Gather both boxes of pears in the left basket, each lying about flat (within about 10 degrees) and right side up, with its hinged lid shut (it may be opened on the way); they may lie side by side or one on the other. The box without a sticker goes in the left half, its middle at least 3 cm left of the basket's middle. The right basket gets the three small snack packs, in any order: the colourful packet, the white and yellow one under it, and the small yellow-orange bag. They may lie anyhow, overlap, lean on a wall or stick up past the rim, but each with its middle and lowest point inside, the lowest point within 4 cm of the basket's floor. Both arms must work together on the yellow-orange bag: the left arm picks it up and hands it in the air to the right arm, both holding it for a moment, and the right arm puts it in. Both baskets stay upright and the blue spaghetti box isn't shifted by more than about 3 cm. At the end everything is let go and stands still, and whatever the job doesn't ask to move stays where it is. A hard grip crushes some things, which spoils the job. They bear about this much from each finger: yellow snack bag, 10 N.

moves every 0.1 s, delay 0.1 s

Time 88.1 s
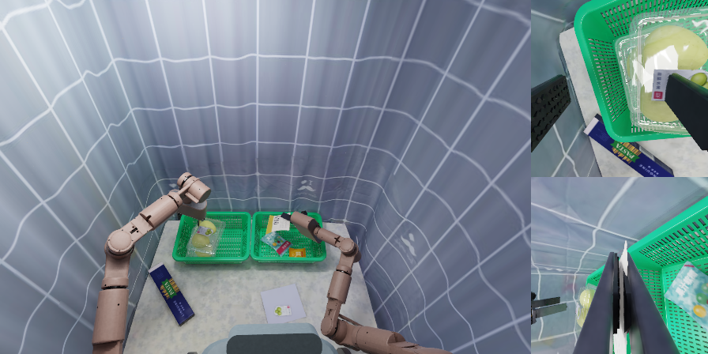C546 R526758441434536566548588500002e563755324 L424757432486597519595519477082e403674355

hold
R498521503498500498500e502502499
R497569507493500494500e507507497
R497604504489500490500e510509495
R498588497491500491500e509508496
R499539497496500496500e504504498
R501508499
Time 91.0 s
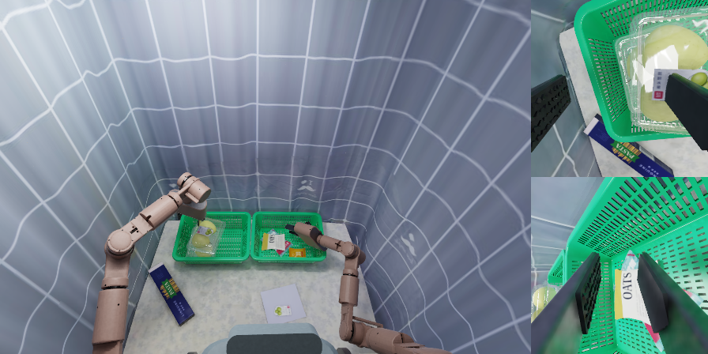C546 R535782439439551561558581490030e580763323 L424757432486597519595519477082e403674355

R504493497
R501489499
R500487500
R500485501
R500485501e508498506
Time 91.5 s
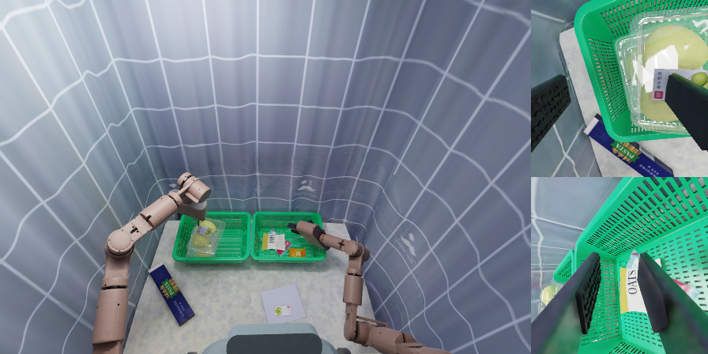C546 R537777438439551561558581490030e584764324 L424757432486597519595519477082e403674355

R500485500e509498506
R501486500
R500487500
R502487501500500500530
R503486501500500500530
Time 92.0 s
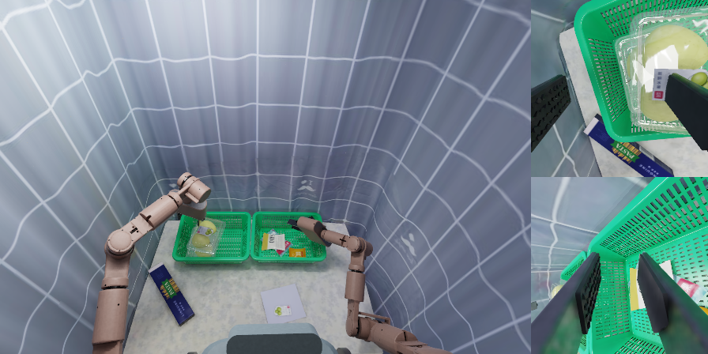C546 R537769438439551561558581490041e586762327 L424757432486597519595519477082e403674355

R504486500500500500508
R504486500
R504486501e508496507
R503489501e508498505
R502495500
